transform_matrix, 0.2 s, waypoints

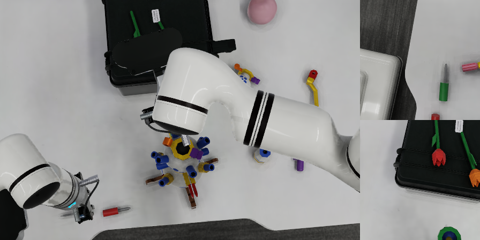R 393 38 203, 25 7 -97, 28 -96 0, 43. L 251 204 98, 0 -2 -100, 97 25 -1, 25. Camera 160 27 977, 27 -1 -96, -5 -100 0
right matrix: 0.929 0.276 0.247 0.393 0.268 -0.961 0.068 0.038 0.256 0.003 -0.967 0.203; gripper: 0.043
left matrix: -0.255 0.967 -0.003 0.251 0.967 0.254 -0.022 0.204 -0.020 -0.008 -1.000 0.098; gripper: 0.025

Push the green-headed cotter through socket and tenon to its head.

right matrix: 0.929 0.275 0.247 0.393 0.267 -0.961 0.067 0.038 0.256 0.003 -0.967 0.203; gripper: 0.044
left matrix: -0.159 0.987 -0.014 0.243 0.987 0.158 -0.029 0.204 -0.026 -0.018 -0.999 0.089
